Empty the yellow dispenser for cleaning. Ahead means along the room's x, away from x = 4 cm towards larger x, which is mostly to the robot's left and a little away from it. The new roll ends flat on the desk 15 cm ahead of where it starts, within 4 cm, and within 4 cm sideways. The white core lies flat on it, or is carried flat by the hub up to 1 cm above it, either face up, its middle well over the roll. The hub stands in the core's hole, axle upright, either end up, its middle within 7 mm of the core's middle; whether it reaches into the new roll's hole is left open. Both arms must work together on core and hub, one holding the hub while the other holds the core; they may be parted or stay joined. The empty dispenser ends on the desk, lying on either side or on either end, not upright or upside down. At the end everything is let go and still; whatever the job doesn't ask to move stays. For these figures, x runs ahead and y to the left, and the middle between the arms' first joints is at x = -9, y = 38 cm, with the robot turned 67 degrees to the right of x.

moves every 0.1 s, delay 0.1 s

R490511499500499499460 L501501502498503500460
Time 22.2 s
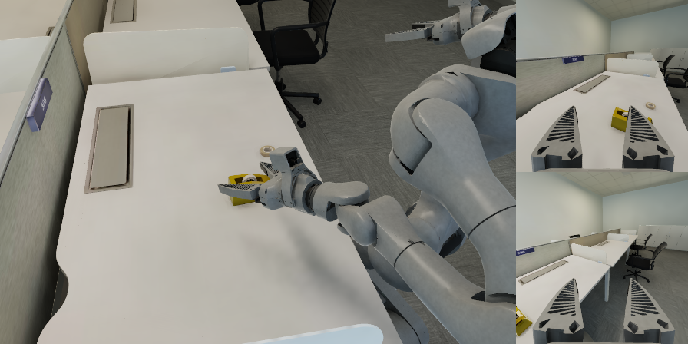C539 R598620558437535569574502567118e702643477 L487671459438536569575501567119e571622322

R479522499499498498460 L501502505497505499460
R466533498499496497467 L503502510495508498460
R457541497499495496491 L504502512493511498470
R452544495498494496500 L505502515492514498480
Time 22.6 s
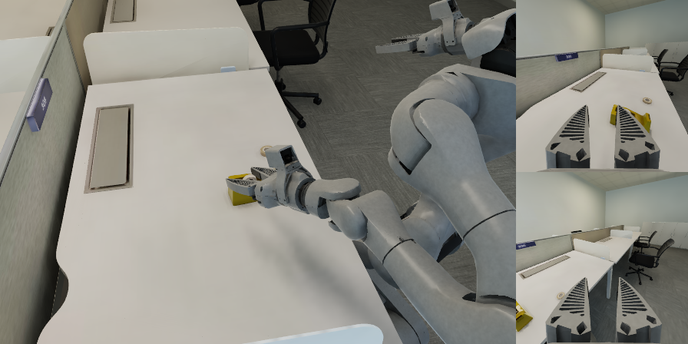C539 R585635557436540565571500570065e698646481 L487673461446543572581504558049e565624322

R452544496498493496500 L505502517491515498500
R452543498498492495500 L504502518491516498500
R452543498498492494500 L503502519491516498500e439503511
R451541498498490493500 L502505520490515499500e430496517
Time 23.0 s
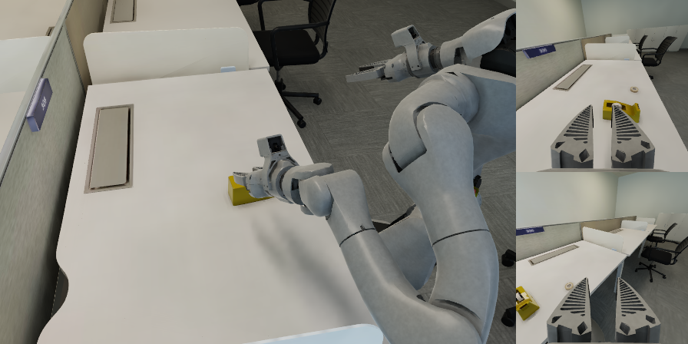C539 R567653554432547556564499577065e693648491 L490675467463554576591506541044e550627324

R450540498498489492500e485473563 L503508522488515500500
R451536499498488491500e480462570 L501512524489511502500
R453533500499487490500 L499513527491508504500
R452528503499486490500 L499514525493503505500e447478531
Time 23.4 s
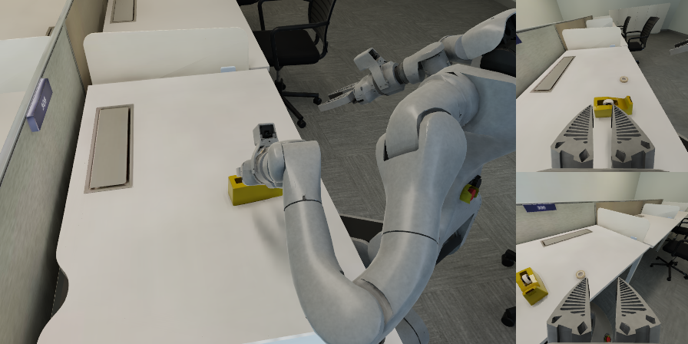C539 R545678547431562537546498589065e682641515 L493682477478567571597509521044e522624335

R450521507499486491500e434512543 L496514522495498506500e455476530
R442523504498484489500e414531533 L499514519497497506500
R432526496496481489500e402528528 L496509518499497506500
R434520495496482491500e410512524 L497506516499497505500
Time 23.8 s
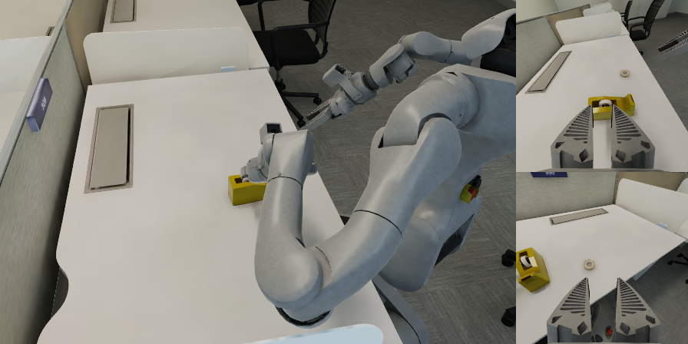C539 R528695545438576519526498596065e660642529 L494691484471570566596516524044e506620347

R445512497497486493500 L496504515499497504500
R464509499498491495500 L493498514501498504500e491514517
R475507497498494497500 L492495512501498503500e498520511
R487503498499497499500e488489509 L497498506
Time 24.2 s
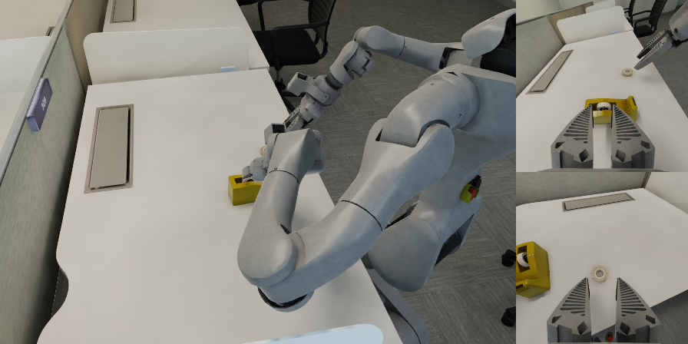C539 R513701544442581507512500599065e637644535 L494694487467570563594520527044e500621354

R495500499e498490508 L497495504
R498495505
R499498502
hold
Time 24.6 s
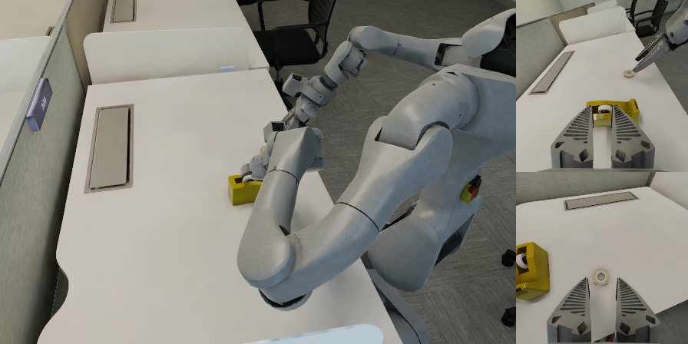C539 R511701544442582506511500599065e635642536 L493692488466569563594521528044e500624356

hold
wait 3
R493510499 L499507506
R487520498 L497514512500499500500
R484520497 L492508514502498502500
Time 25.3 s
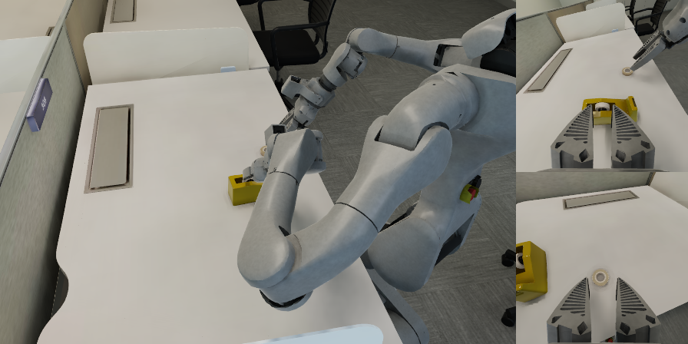C539 R509706544443582506511500599065e634643536 L494697489467571562594520527044e499626357

R485517498e490499500 L491504512502498502500
R487513499e492496502 L495505507
R488506504 L494503506
R493502502 L497502503e504509501
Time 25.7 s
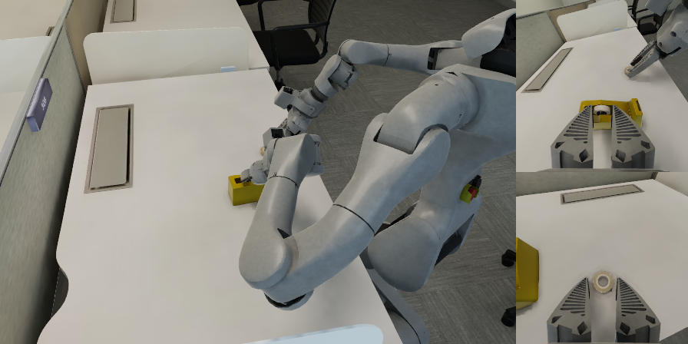C539 R505712543443582506511501599065e631643535 L493700492465570563594521529044e499630360

R497501499 L497499502e503507500
hold
hold
L498499501
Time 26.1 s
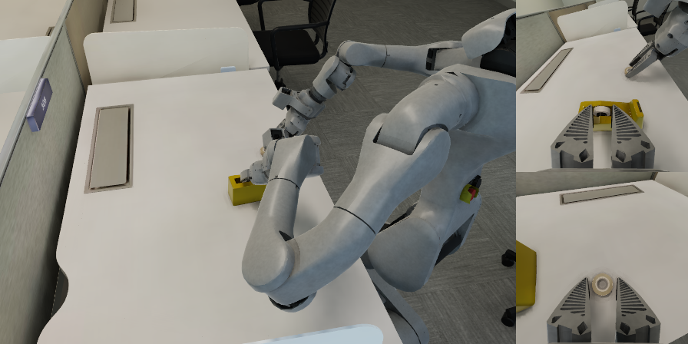C539 R504712544442582506511500599065e630643535 L492700493465569563593521529044e500632360

L498499501
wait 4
R500500500500500500476 L499500500500500500488
R500500500500500500476 L500500500500500500488
R500500500500500500491 L500500500500500500495
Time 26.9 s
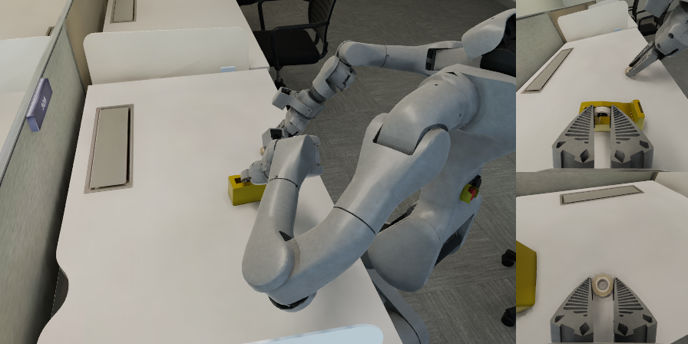C539 R504712544442582506511500599046e630643535 L492700493465569563593521529036e500632360

hold
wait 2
R500493500500500500506 L501498497500500500506
R500486500 L502497495
R490483498 L504495495
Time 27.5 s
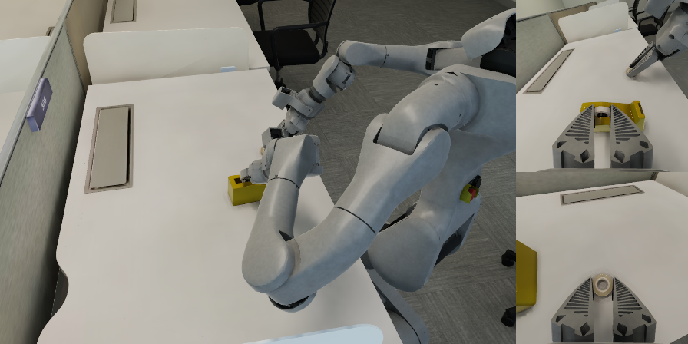C539 R504710543443582505511501599046e628643535 L492699492464569563593521529036e500632360

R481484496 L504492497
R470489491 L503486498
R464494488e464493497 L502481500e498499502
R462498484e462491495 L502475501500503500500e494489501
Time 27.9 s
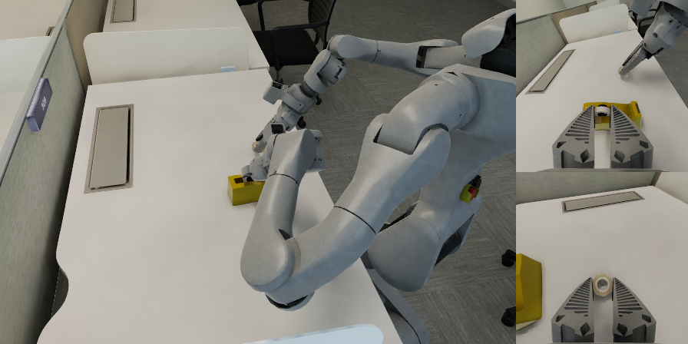C539 R494708539443582506511501599046e619642534 L492694491464569563593521530036e500629359

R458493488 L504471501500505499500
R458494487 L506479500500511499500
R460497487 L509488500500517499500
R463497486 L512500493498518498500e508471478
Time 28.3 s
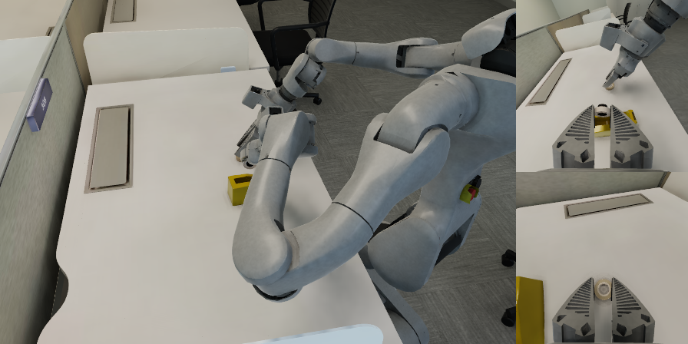C539 R478707535443582506511500599041e605639530 L493682494475568569597520515036e499622355

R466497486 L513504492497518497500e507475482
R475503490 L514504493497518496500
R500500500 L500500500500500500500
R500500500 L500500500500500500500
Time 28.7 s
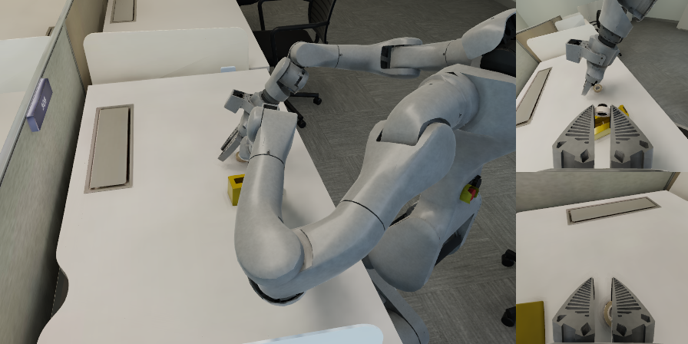C539 R470707531442581506510500599041e596637525 L495682492488570571598519499036e502614350

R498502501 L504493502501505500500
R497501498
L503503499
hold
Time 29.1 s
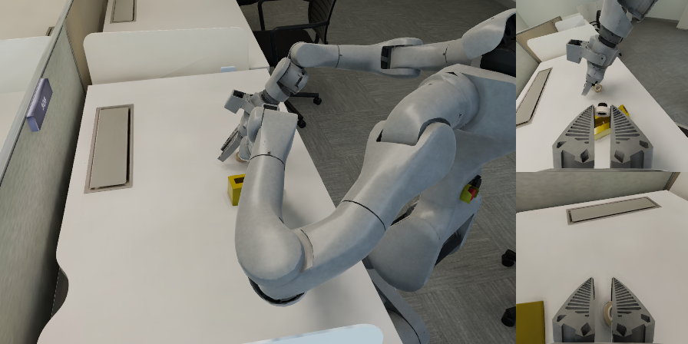C539 R469708531442582506511500599041e597637526 L496680492490569572598519495036e502614349

hold
R511498505500500500524 L504502498499503498500
R523497509500500500524 L508504497498507497500
R533498514500501499513 L507503496498510498500
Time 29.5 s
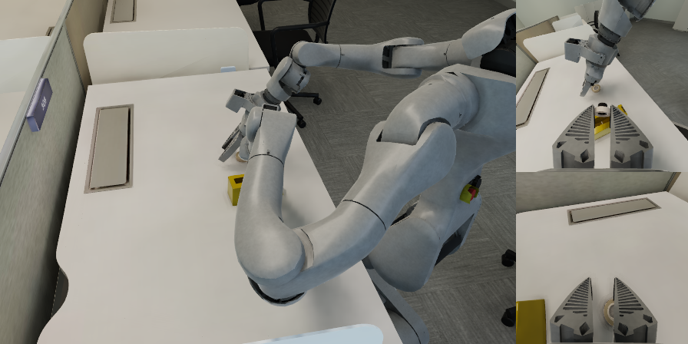C539 R473706532442581506510500599062e600638527 L498681492496570571598516490036e502613349

R537499515 L507501496499511498500
R528507511 L508500497499512498500e500498499
R518514508 L508498498499513498500e498499502
R508515503 L504493501500510499500
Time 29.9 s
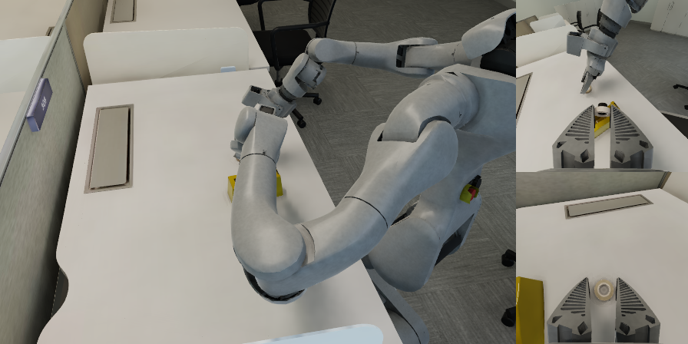C539 R482707536443582506511500599064e608640531 L501681490509571570596514474036e502610349

R504516501 L501494502501508499500
R503511500e504500502 L500497501501505500500
R503505501e503498503 Le500504501
R500499503 Le500505501
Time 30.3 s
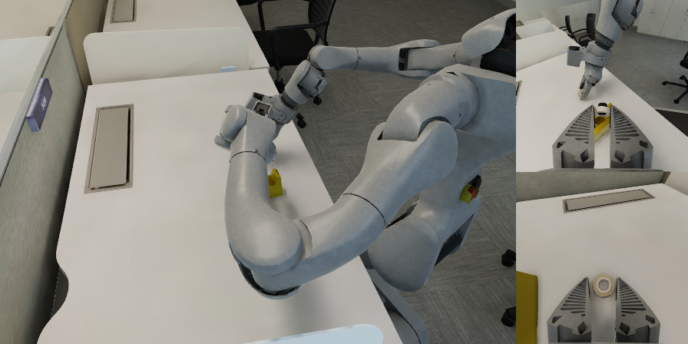C539 R484712536443582506511500599064e610641531 L501679491516570569593513465036e501609349

R500499502
hold
hold
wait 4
R500499500500500500478
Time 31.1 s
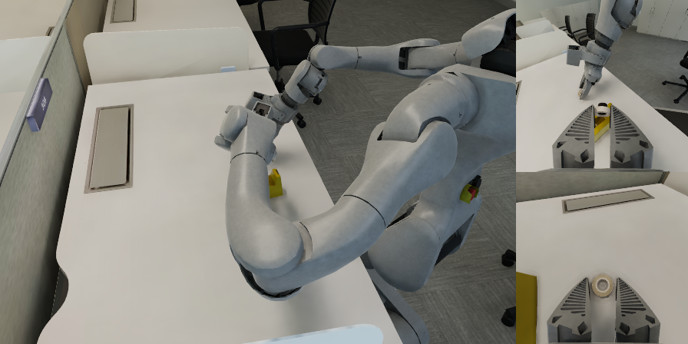C539 R484712537443582506511500599064e611641532 L502679491516570569593513465036e501610349

R500500500500500500477
R500500500500500500491
hold
hold
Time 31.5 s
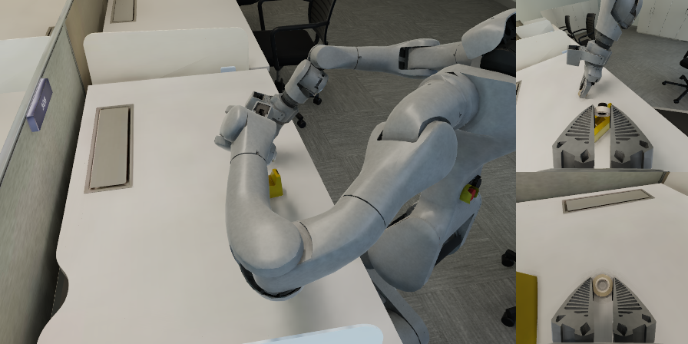C539 R484712537443582506511500599046e610640532 L502679491516570569593513465036e501610349

hold
R499490500500500500506
R497481499
R480482493
R464489486
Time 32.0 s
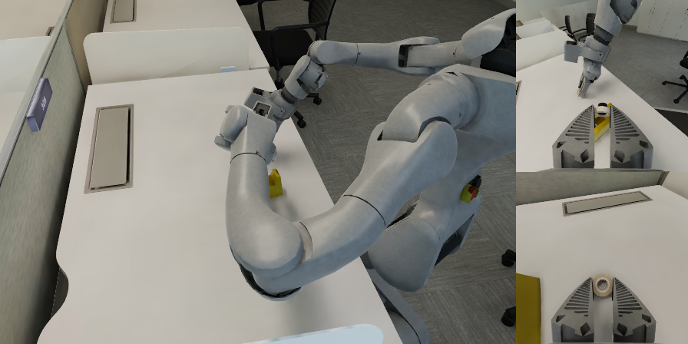C539 R482708537443582506512501599046e608639532 L502679491516570569593513465036e501610349

R460496483
R463501482
R476507487
R489513492
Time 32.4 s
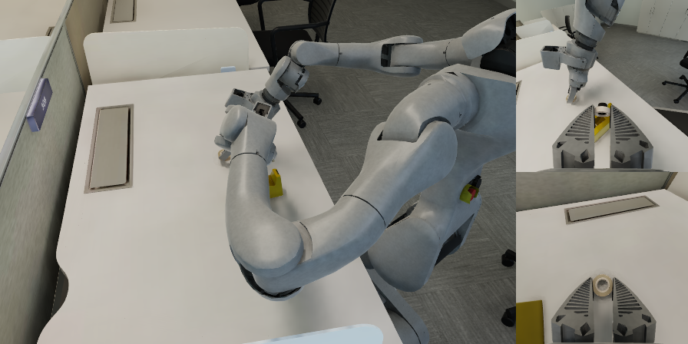C539 R468708531443582506512500599046e596636526 L502679491516570569593513465036e501610349

R497513497
R499510497
R500506497
R500503496
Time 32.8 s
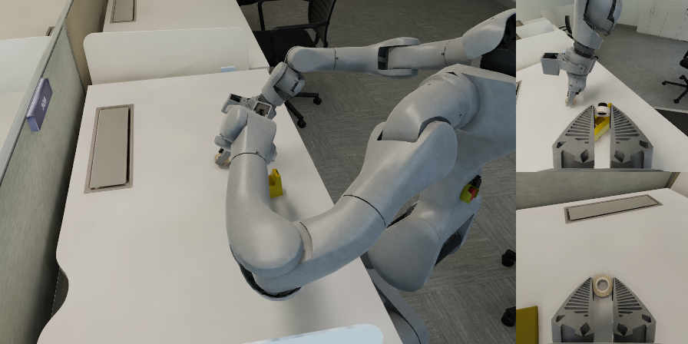C539 R467711531443582507512500599046e595637524 L502679491516570569593513465036e501610349

R500502496
R500502497
R500502497
R500502497
R500502497
R500502499
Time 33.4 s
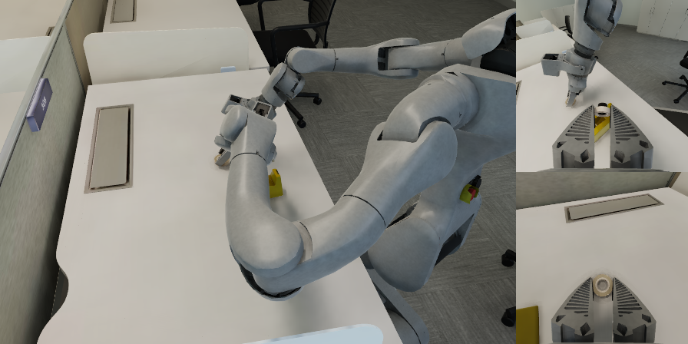C539 R467712531443582506511500599046e595637524 L502679491516570569593513465036e501610349

hold
hold
hold
hold
R500500500500500500514
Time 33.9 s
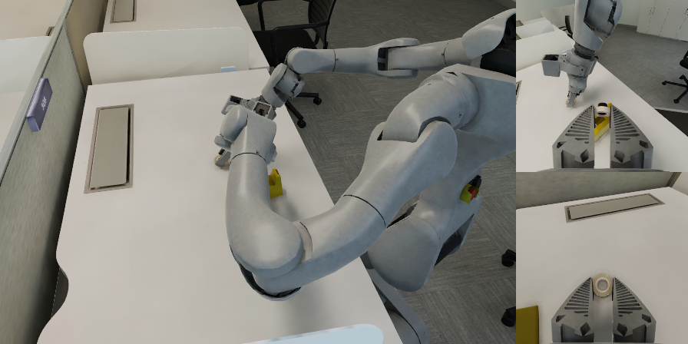C539 R467712531443582506511500599046e595637524 L502679491516570569593513465036e501610349

R500500500500500500512
R500500500500500500507
hold
hold
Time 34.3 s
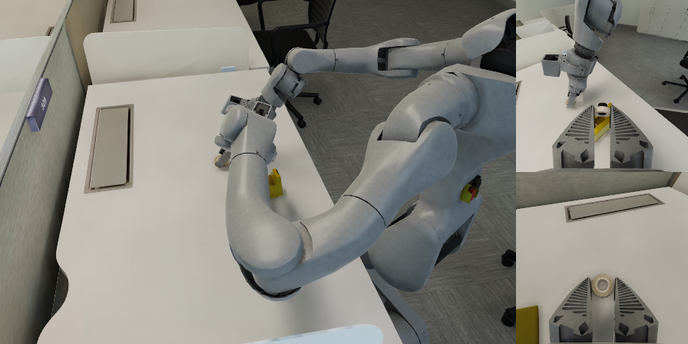C539 R467712531443582506511500599056e595637525 L502679491516570569593513465036e501610349

hold
R501487500
R503474499
R512466496490501503500
R521467492481503505500
R534477491471505506500
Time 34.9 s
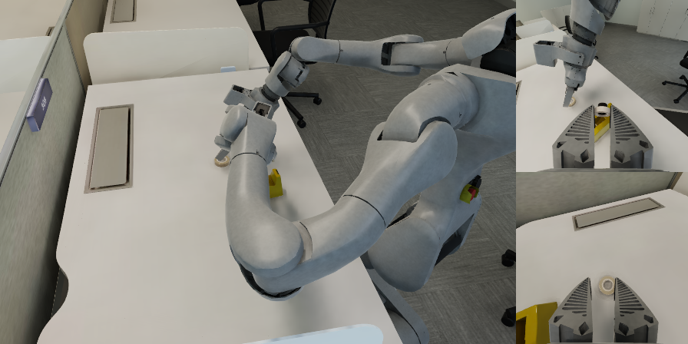C539 R470701527440580498512511599056e599636527 L502679491516570569593513465036e501610349

R540483484464505508500
R543487488462506508500
R544488486462506508500
R543487486462506508500
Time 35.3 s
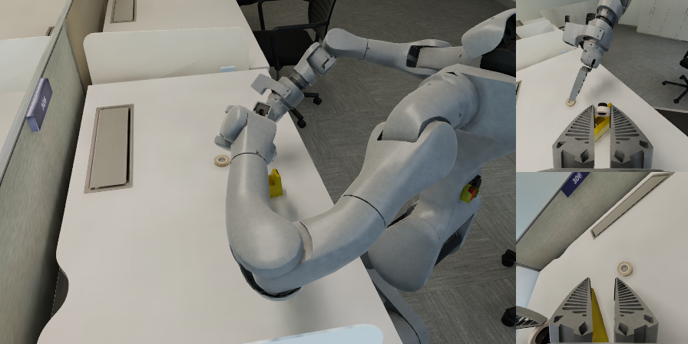C539 R484691518430561463512561578056e619643533 L502679491516570569593513465036e501610349

R542488485461506508500
R540489486462506507500
R539489486464506507500
R525493480470505506500e524524473
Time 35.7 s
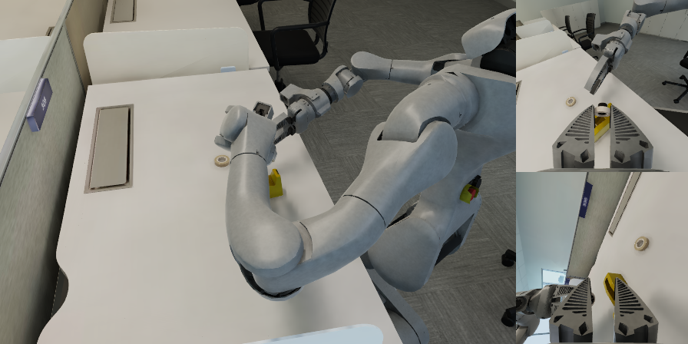C539 R501682509420519443504596526056e637652527 L502679491516570569593513465036e501610349

R512499475476504504500e512525471
R500499468483502503500
R493501471489501502500
R491497479495501502500
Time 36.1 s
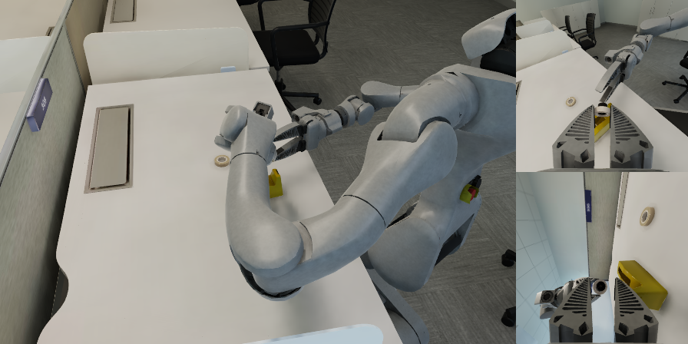C539 R503682499418502443501600502056e642660518 L502679491516570569593513465036e501610349

R494498483
R497499491
R499498497
hold
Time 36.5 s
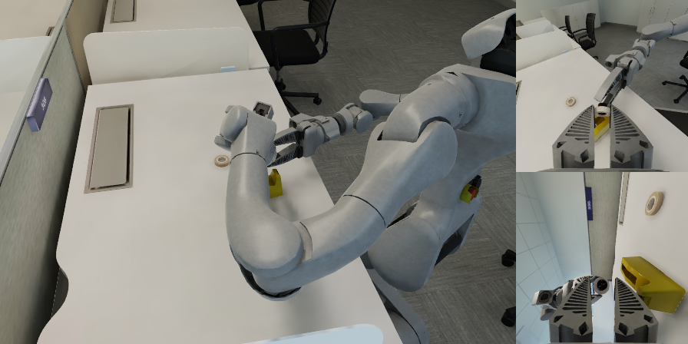C539 R501682495417500444500600500056e642662515 L502679491516570569593513465036e501610349

hold
hold
hold
R500499502500500500483
R501499504500500500483
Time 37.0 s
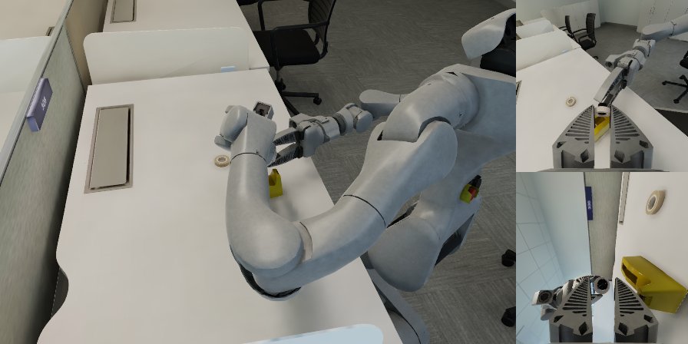C539 R501682495417500444500600500051e642662515 L502679491516570569593513465036e501610349

R501499504500500500493
R501498502
R501498501
R500498501
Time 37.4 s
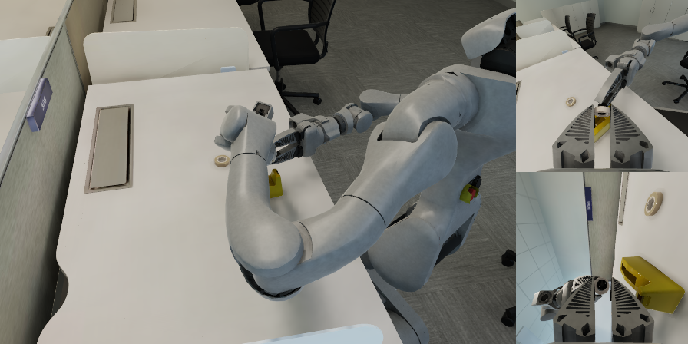C539 R501682495417500444500600500038e642662515 L502679491516570569593513465036e501610349

R500498501
R500498501
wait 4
R500500501500500500479
R500500500500500500479
R500500500500500500491
R500500500500500500495
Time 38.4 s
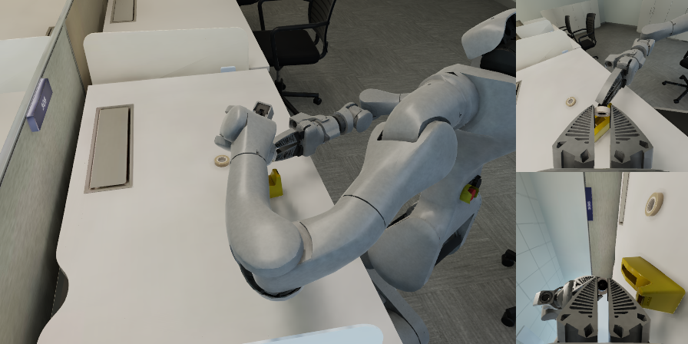C539 R501682496417500444500600500022e642662516 L502679491516570569593513465036e501610349

R500500500500500500495
R500500500500500500495
R500500499500500500505
R500500498
R499500497
R499500497
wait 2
